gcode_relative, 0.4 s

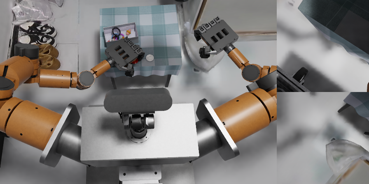R 450 -348 124, 8 8 -99, -99 9 -7, 52, tips -94 -74 149, -106 -127 153, -80 -144 151, -37 -90 43, -19 -109 35. L 394 18 21, -10 -4 -99, 97 -23 -9, 78, tips -95 67 155, -121 148 155, -99 169 151, -37 90 42, -19 109 34. Camera -219 0 1279, 34 -1 -94, -4 -100 -1

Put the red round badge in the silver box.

T1 G91 G1 X0.0 Y0.0 Z0.0 A0.0 B0.0 C0.0 S50.9
T2 G91 G1 X-12.8 Y15.3 Z-0.7 A0.0 B0.0 C0.0 S76.7
T2 M100 (middle) -0.7 0.5 -0.9
